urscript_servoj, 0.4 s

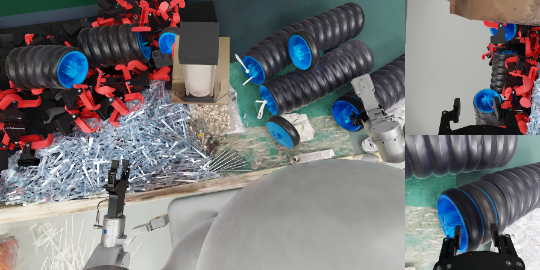R joints -36 42 14 -120 23 58 -11, 329 -472 132, 53 -37 -76, 10 -87 49, 47. L joints 47 39 12 -97 60 -4 62, 269 272 204, 94 -25 24, 20 -19 -96, 53. Camera 115 74 944, 26 -4 -96, -17 -99 0
servoj([-0.6300, 0.7403, 0.2519, -2.0927, 0.4093, 1.0168, -0.1871]) # right
rq_move(84) # right
servoj([0.8288, 0.6736, 0.2069, -1.6925, 1.0512, -0.0686, 1.0775]) # left
rq_move(65) # left

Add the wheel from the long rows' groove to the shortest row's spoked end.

servoj([-0.6911, 0.8106, 0.3319, -2.1519, 0.5506, 1.0429, -0.1677]) # right
rq_move(81) # right
rq_move(62) # left
